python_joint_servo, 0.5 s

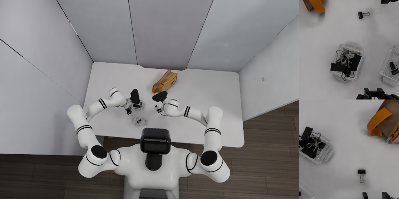R joints 57 103 -141 -81 -132 -69 226, 348 -55 65, 21 12 -97, 46 -89 0, 31. L joints -46 -85 130 84 113 76 -155, 327 167 89, 3 -12 -99, -96 -27 0, 18. Camera 15 12 1276, 32 2 -95, 4 -100 0
right.servo_j([0.988, 1.799, -2.462, -1.412, -2.312, -1.197, 3.944])
right.gripper.move(0.031)
left.servo_j([-0.800, -1.492, 2.269, 1.468, 1.972, 1.333, -2.697])
left.gripper.move(0.018)

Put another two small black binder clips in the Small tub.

right.servo_j([1.021, 1.839, -2.461, -1.376, -2.319, -1.204, 3.960])
right.gripper.move(0.032)
left.gripper.move(0.000)
